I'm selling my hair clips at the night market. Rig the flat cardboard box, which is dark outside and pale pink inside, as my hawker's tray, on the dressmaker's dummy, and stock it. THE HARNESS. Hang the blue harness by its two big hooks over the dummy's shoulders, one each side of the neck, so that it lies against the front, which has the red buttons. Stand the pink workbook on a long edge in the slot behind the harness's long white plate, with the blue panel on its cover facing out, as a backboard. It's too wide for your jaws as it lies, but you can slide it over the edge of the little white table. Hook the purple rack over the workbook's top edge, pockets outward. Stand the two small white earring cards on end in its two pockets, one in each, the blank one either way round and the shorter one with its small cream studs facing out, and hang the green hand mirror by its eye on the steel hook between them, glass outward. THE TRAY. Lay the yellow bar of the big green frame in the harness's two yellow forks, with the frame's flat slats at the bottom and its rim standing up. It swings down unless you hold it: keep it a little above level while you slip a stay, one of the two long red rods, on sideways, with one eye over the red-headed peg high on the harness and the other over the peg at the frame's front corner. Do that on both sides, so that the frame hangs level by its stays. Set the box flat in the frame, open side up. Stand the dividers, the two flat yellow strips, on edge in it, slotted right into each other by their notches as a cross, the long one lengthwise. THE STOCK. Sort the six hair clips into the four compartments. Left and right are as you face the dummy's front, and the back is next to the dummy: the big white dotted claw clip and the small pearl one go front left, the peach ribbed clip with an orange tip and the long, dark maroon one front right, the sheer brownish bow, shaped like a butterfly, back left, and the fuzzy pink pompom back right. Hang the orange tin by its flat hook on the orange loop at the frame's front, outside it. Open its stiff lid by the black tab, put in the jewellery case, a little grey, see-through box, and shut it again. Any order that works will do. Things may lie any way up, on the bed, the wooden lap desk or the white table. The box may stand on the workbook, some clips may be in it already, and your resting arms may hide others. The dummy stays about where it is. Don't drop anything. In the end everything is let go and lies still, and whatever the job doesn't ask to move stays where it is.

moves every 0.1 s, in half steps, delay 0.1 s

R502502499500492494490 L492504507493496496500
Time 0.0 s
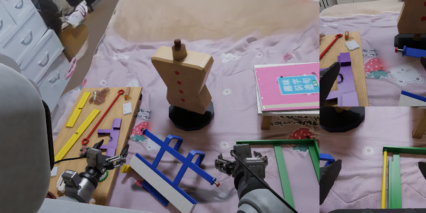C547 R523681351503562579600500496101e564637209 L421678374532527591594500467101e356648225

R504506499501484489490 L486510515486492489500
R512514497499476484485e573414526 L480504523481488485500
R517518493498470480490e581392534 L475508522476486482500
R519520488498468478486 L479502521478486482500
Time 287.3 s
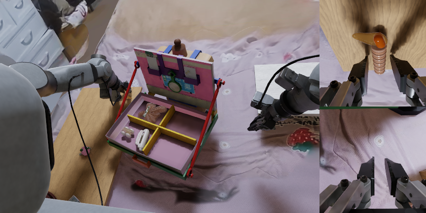C547 R536670364457586527552500585017e580552272 L416702462507587549401499514024e389583354

L498500501500500500483
L498500501500500500483
L498502501500500500483
L498478501
L498454501
L499440502
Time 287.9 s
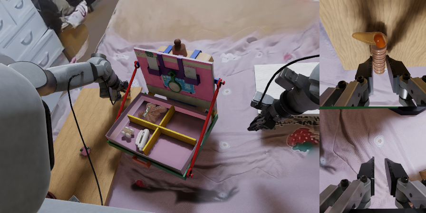C547 R536670364457586527552500585017e580552272 L416698463506587549401499514018e389581354

L498442501
L499470496
L498490499
L496504495
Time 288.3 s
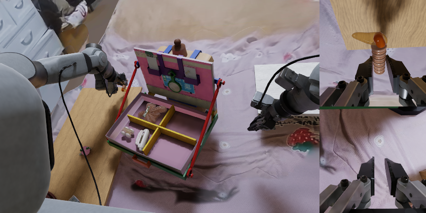C547 R536670364457586527552500585017e580552272 L416690463507587549401499514018e387575353

L497504497
L497504497
L498502499
L498502499
L498502499
L498502499
L498502499
L498502499
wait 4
L488488474502508499490
L479474452504514499490
L475468437504518499490
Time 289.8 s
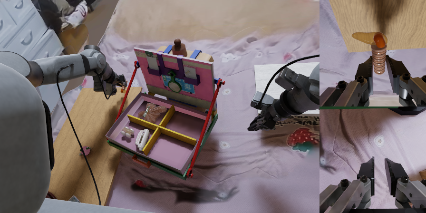C547 R536670364457586527552500585017e580552272 L415689460508586550402499518018e383572352

L486468431504520499490
L487470429504520499490
L492480452502512499490
L492482452501514498490
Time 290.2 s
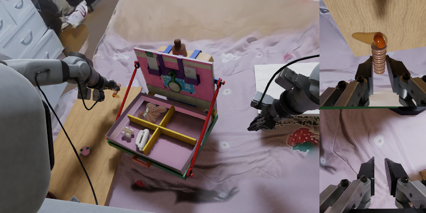C547 R536670364457586527552500585017e580552272 L411682448515584551405499530018e371560345

L494474443504520499490
L482470432504520499490
L497480453502514499490
L497480453502516499490
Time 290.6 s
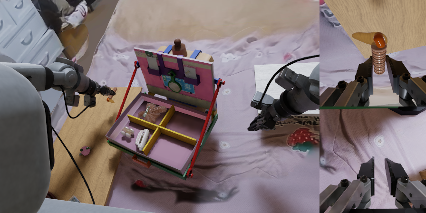C547 R536670364457586527552500585017e580552272 L409678438522583551409498541018e362553338

L499472442504524499490
L492470431503524497490
L500472429503526497490
L506472427504528499490
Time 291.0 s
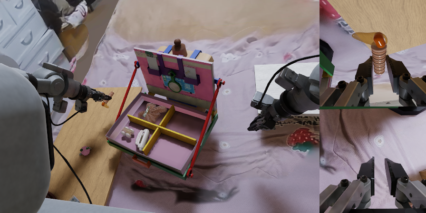C547 R536670364457586527552500585017e580552272 L408672424532581549419497558018e354548330

L505478440504522499490
L512478440502524499490
L516478433502530499490
L512480449502524499490
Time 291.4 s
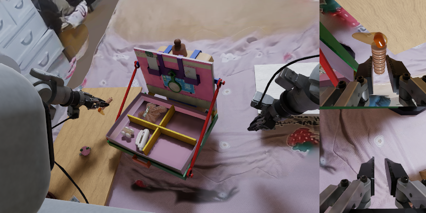C547 R536670364457586527552500585017e580552272 L410668413540580545429496571018e348544323

L516484447502524499490
L524480441502530499490
L519486453500522500490
L522488456502522499490
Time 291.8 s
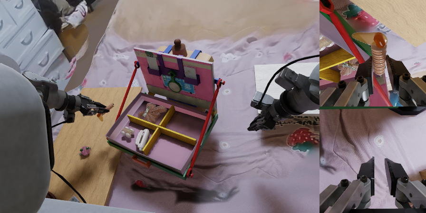C547 R536670364457586527552500585017e580552272 L414664402548580537444495583018e346541317

L534488444502532499490
L525492457500522500490
L528492462501522502490
L542490450501532502490
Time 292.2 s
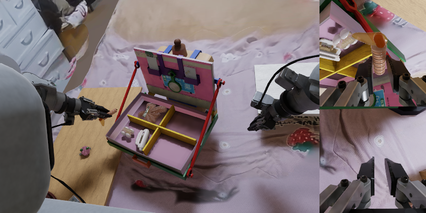C547 R536670364457586527552500585017e580552272 L419662393554579529459494591018e346539315

L533492463499522502490
L536494466499522502490
L550496456501532502490
L542496465501524502490
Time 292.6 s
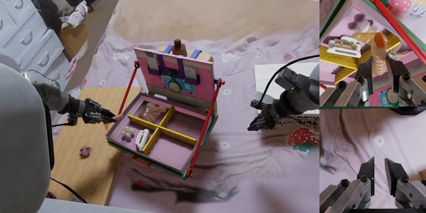C547 R536670364457586527552500585017e580552272 L428661384557580517481493598018e349536317

L542500467499522502490
L553502461499530504490
L547500467499526504490
L548500473499524504490
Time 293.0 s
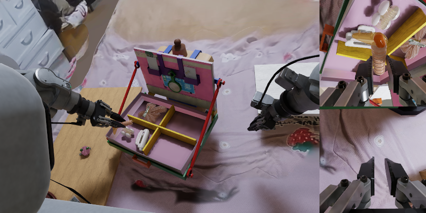C547 R536670364457586527552500585017e580552272 L436661377557582508496494600018e355535320

L556504471499528504490
L553504474499524502490
L551506476499524504490
L559506474500528506490
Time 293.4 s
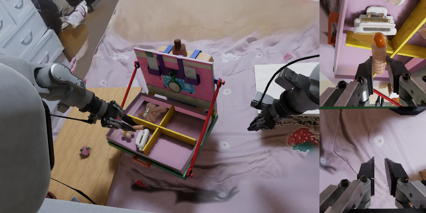C547 R536670364457586527552500585017e580552272 L446662372555583497513495599018e363534326

L560504478499526504490
L561508480499524504490
L563510479498524507490
L567508478498526507490
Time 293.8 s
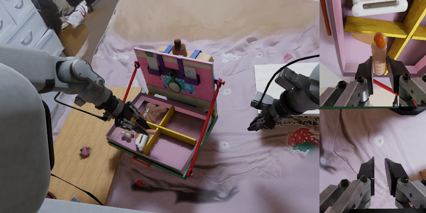C547 R536670364457586527552500585017e580552272 L458663366551585487530497595018e374534332

L566510485500524506490
L568512484500524506490
L560510484499522504490
L538526493501514502490
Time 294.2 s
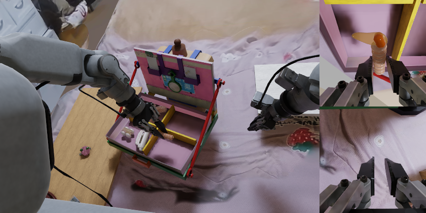C547 R536670364457586527552500585017e580552272 L471666362543587478546500589018e388536338

L518544499501506502490e509542529
L506550498e494548529
L506540498
L502532501
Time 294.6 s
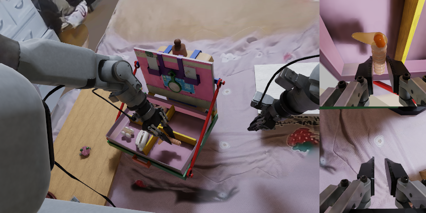C547 R536670364457586527552500585017e580552272 L474674361541588476550500586018e391543342

L501520502
L498518501e488524510
L499518502e484526511
L502516499
